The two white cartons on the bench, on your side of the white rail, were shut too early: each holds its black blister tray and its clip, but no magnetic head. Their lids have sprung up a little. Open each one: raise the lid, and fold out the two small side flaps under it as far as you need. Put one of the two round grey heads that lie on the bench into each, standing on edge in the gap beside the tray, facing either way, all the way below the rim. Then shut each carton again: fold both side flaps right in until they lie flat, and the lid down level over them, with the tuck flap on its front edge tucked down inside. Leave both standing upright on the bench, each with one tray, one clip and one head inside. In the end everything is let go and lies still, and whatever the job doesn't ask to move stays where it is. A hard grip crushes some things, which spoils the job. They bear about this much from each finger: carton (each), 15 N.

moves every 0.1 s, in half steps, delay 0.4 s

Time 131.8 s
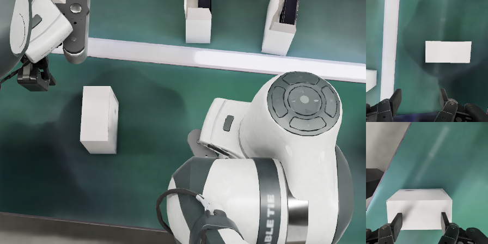C573 R531693287499600500458499591063e547545204 L450673326500600499500499400062e442545224

R517402506
R538400520
R560408530503498494500
R580424532501498492500
R594448530497498492500
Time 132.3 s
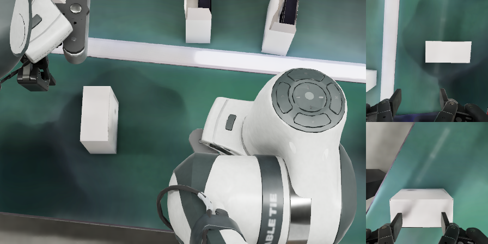C573 R532689287498600499458500591063e546546199 L450673326500600499500499400062e442545224

R600464533495500494500
R602476535495500494500
R579482524494500497500
R567488523494500497500
R558492520492498497500
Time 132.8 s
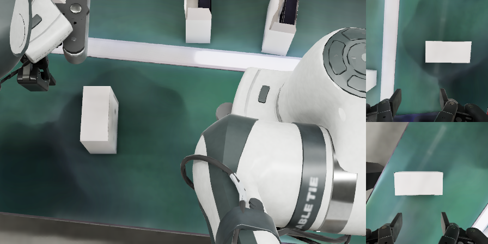C573 R543677294499600503458497591063e544549190 L450673326500600499500499400062e442545224

R555496520494498497500
R548496519494500499500
R542498518494500499500
R538498518
R534498516
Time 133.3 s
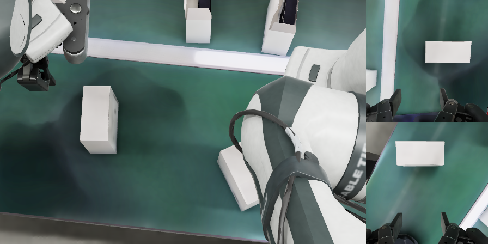C573 R556675298500600503458498591063e544548194 L450673326500600499500499400062e442545224

R530498517
R530498515
R530498515
R530498515
R526498513
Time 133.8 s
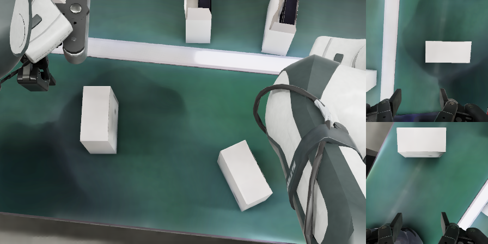C573 R562675301499600501458499591063e544547199 L450673326500600499500499400062e442545224

R519498510
R515498506
R513496507
R513496505
R515496504
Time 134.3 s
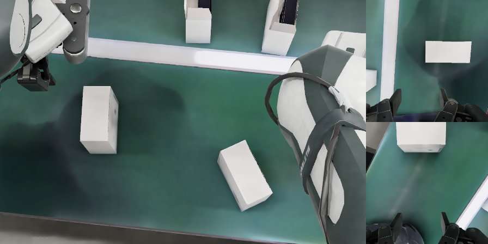C573 R564675302499600501458499591063e545546201 L450673326500600499500499400062e442545224

R510498503
R506498501
hold
hold
R498500496
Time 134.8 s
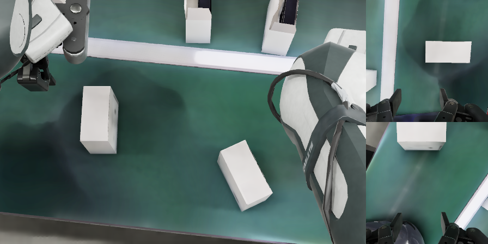C573 R566674303500600501457499590063e545546202 L450673326500600499500499400062e442545224

R498500496
R498500496
R498500496
hold
hold
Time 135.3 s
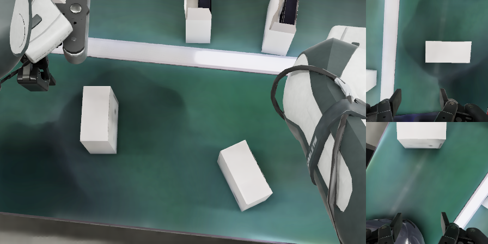C573 R566674303500600500457500590063e546546203 L450673326500600499500499400062e442545224

hold
hold
hold
hold
hold
hold
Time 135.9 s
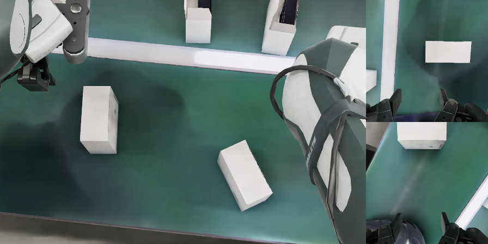C573 R566675303500600500458500591063e546546203 L450673326500600499500499400062e442545224

hold
hold
hold
hold
hold
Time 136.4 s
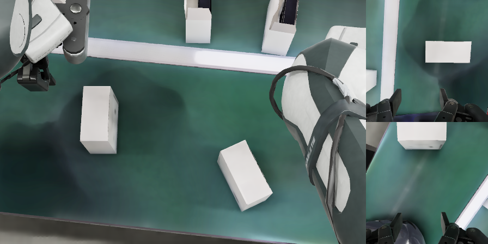C573 R566675303500600500458500591063e546546203 L450673326500600499500499400062e442545224

hold
hold
hold
hold
hold
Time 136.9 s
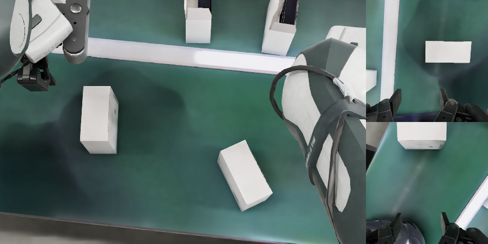C573 R566675303500600500458500591063e546546203 L450673326500600499500499400062e442545224

done
